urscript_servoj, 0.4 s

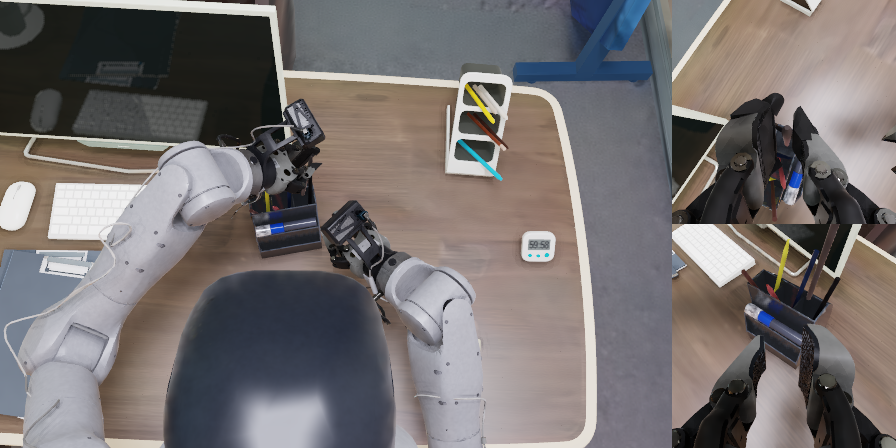R joints -83 -87 79 -123 -69 -30 58, 434 -26 262, 63 68 -38, 73 -68 0, 25. L joints 36 -68 -53 -98 41 -15 -66, 527 7 319, 47 -61 -64, -84 -53 -11, 6. Camera 52 -50 1263, 36 1 -93, 3 -100 0
servoj([-1.4573, -1.5192, 1.3843, -2.1406, -1.2012, -0.5186, 1.0092]) # right
rq_move(203) # right
servoj([0.6264, -1.1822, -0.9179, -1.7030, 0.7236, -0.2679, -1.1560]) # left
rq_move(242) # left

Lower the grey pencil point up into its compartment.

servoj([-1.4573, -1.5191, 1.3837, -2.1416, -1.2019, -0.5179, 1.0107]) # right
rq_move(201) # right
servoj([0.6593, -1.1766, -0.9093, -1.6870, 0.7534, -0.2862, -1.0991]) # left
rq_move(255) # left
